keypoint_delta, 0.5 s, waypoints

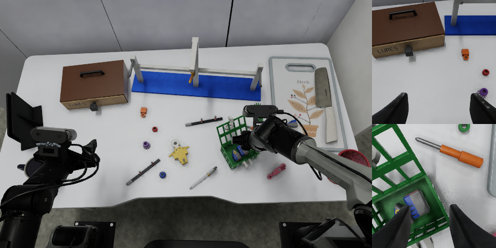R 169 755 268, 0 95 30, 100 1 -2, 37. L -295 622 221, 8 66 74, 99 0 -11, 61. Camera 844, -4 92 40, 100 4 0

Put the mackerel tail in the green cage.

R567496572581501518536500418 L501499501494502498503501497
